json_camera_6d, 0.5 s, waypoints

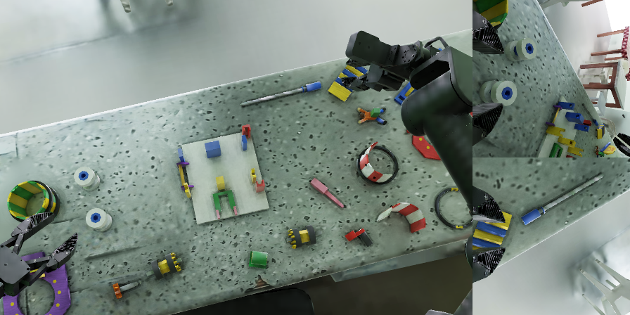R 266 -198 1022, -33 -12 94, 29 -96 -1, 31. L -365 149 921, 51 -50 70, 80 57 -18, 63. Camera 1018, 0 -31 -95
{"right": {"position": [0.266, -0.198, 1.022], "rotation": [-0.896, -0.270, -0.353, 0.294, -0.956, -0.013], "gripper": 0.031}, "left": {"position": [-0.365, 0.149, 0.921], "rotation": [0.312, -0.649, -0.694, 0.799, 0.575, -0.179], "gripper": 0.063}}

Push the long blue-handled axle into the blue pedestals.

{"right": {"position": [0.239, -0.192, 1.037], "rotation": [-0.967, -0.077, -0.243, 0.081, -0.997, -0.006], "gripper": 0.030}, "left": {"position": [-0.351, 0.177, 0.947], "rotation": [0.318, -0.639, -0.701, 0.777, 0.599, -0.193], "gripper": 0.062}}
